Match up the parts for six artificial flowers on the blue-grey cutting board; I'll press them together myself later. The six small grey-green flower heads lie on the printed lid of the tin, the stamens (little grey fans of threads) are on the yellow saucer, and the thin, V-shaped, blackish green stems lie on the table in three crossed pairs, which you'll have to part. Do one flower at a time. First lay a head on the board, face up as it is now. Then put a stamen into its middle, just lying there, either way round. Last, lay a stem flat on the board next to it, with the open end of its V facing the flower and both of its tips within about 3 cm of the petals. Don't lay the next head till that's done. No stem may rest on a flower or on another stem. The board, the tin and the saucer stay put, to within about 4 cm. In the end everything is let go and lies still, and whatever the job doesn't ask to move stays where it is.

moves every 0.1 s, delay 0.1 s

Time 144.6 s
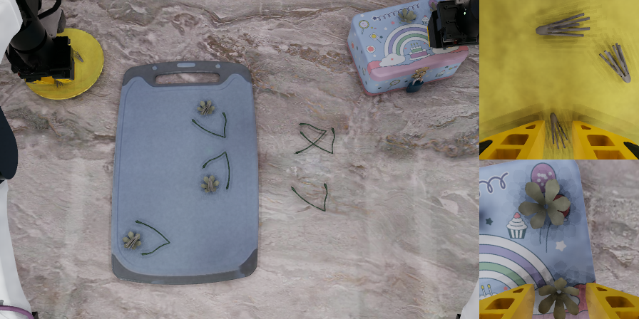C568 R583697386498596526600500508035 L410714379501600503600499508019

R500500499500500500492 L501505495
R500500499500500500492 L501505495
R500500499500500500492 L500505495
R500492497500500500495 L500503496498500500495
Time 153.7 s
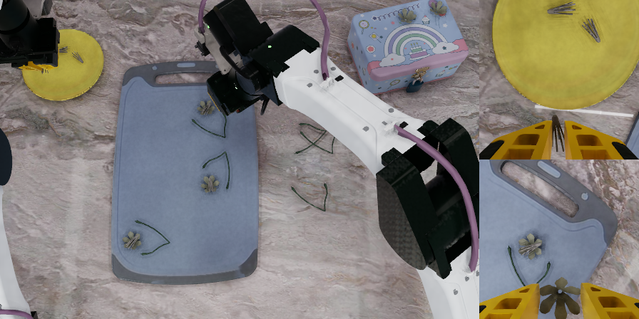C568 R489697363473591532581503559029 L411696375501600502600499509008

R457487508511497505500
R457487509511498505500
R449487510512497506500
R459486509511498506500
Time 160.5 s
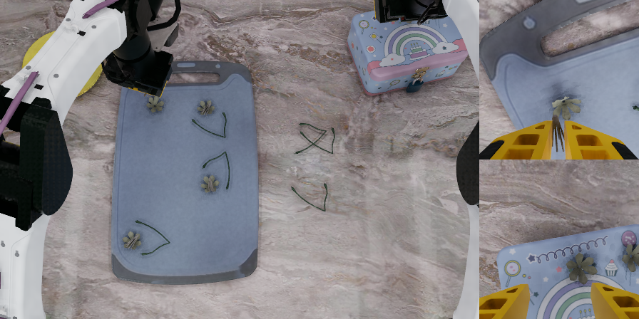C568 R561687394498591542600498508044 L454702367502600502595499469008

R512499495497503502500
R509501494497503502500
R509503495497503502500
R510505495497503502500
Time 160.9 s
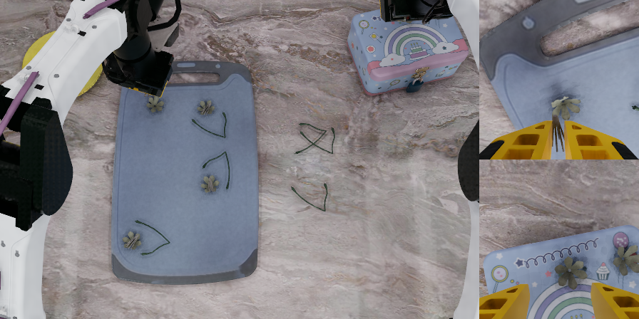C568 R563688395499591542600498507044 L455702367502600502595499469008

R510505496497504502500
R511505497497504502500
R511502497498504502500
R511498497499504502500
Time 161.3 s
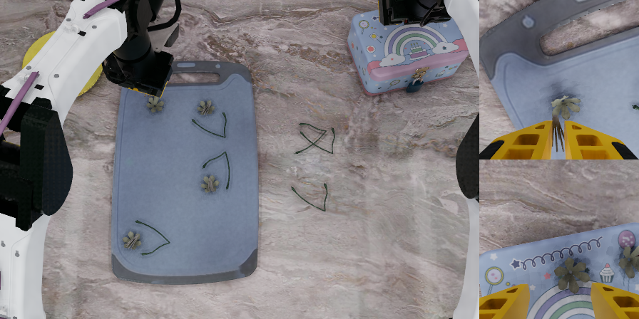C568 R563691395499592540600498507044 L454702367501600502595499469008

R510494497500504502500
R510493497500504502500
R509493497500504502500
R509493497500504502500
R508493497500503502500
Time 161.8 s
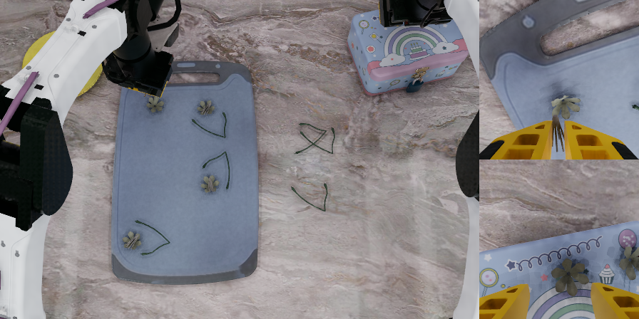C568 R564692395499592539600498506044 L454702367501600502595499469008

R505493496500502502500
R501493496
R498493496
R497493496
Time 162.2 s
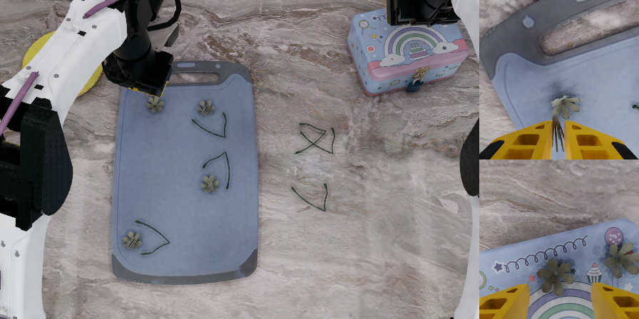C568 R567692395500592539600499503044 L454702367501600502595499469008

R497494496
R498494496
R499494496
R499495497
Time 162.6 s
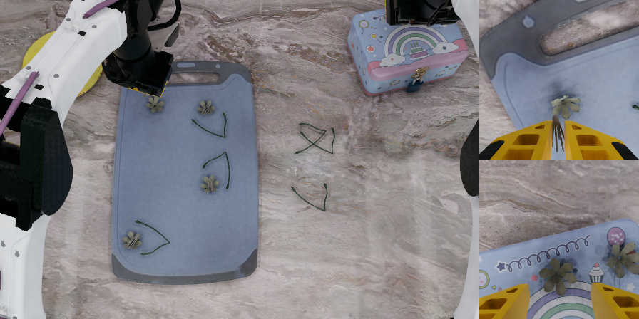C568 R566692395499592539600500503045 L454702367501600502595499469008

R499497497
R499500498
R499502499
R499502500
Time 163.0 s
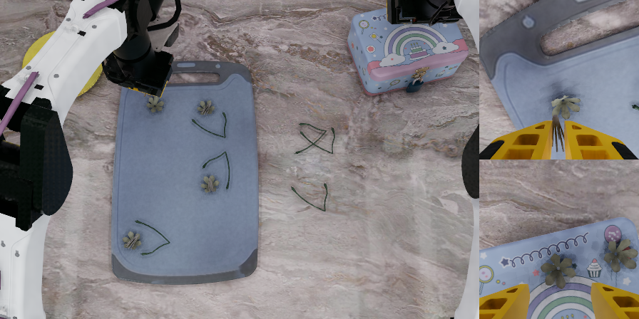C568 R566690394499592540600500503045 L454702367501600502595499469008

R499502500
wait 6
L503506502502500499500
L505511505504500498500
L506517500502500499500
L505521494
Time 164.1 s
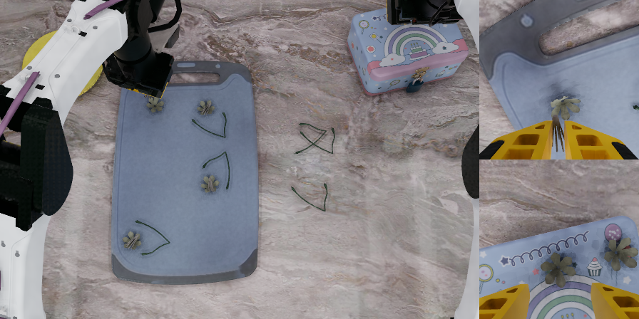C568 R566690394499592539600500503045 L455703367501600501595499469008

L504517495501500499500
L502514497501499499500
L502504503503499499500
L501502504503499499500
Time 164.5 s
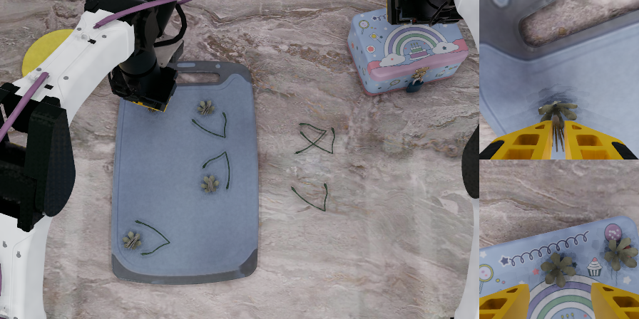C568 R566690394499592539600500503045 L455709364500600499595499468008

L501502503502499499500
L501502502
L501502502
L501502502
L501502501502499499514
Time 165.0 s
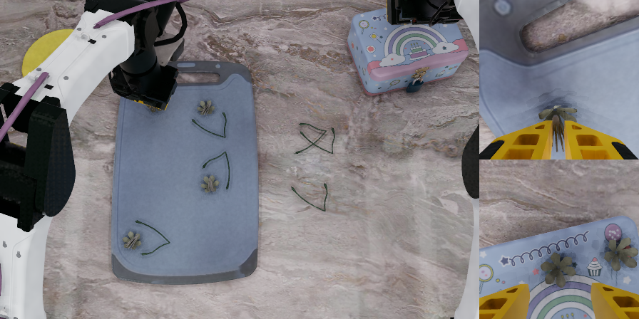C568 R566690394499592539600500503045 L456709365501600500595499468008

L501502501501499499511
L500490500501499499506
L500479501
L508462496503499499500
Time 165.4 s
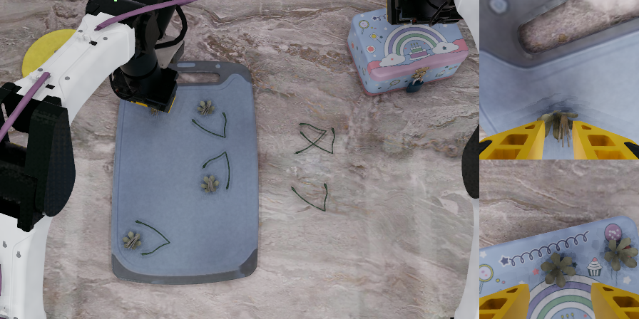C568 R566690394499592539600500503045 L455710364501600500595499468019

L515447491503499499500
L526447483504499499500
L534453477504499498500
L536464473503499499500
